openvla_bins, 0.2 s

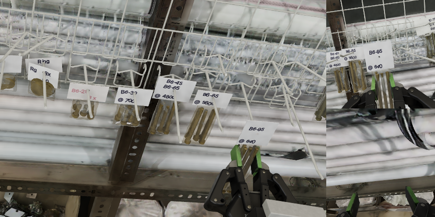R 429 134 1148, -26 -21 94, 95 9 29, 88. L 120 69 881, -4 -85 53, 96 11 25, 25. Camera 1454, 25 -68 -69

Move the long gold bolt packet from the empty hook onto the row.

128 128 128 128 128 128 255 126 119 138 128 128 128 0
